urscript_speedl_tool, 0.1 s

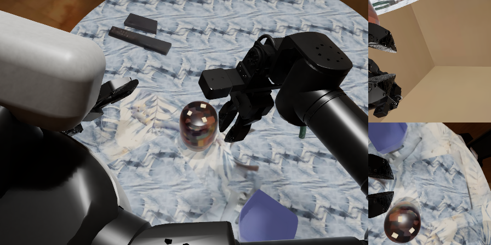R 95 756 405, -27 96 -10, -35 -1 94, 22. L -130 744 543, 86 -43 28, -28 -84 -46, 40. Camera 967, 0 87 50, 100 0 0

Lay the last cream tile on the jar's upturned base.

halt
